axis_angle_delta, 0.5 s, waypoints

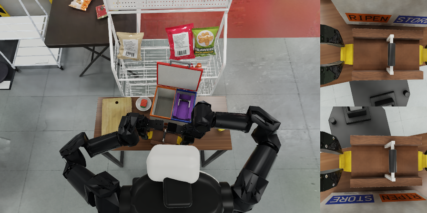R 307 -78 82, 3 17 -99, 98 -22 -1, 32. L 352 119 87, -4 -17 -98, -98 22 1, 32. Camera 9 43 1347, 38 0 -93, -3 -100 -1

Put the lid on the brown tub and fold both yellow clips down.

right position: 0.2 0.0 -0.5; rotation: 0.13 -0.96 -0.26 0.6; gripper: 0.0
left position: 0.0 0.1 -0.5; rotation: 0.07 -0.50 0.86 0.2; gripper: 0.1
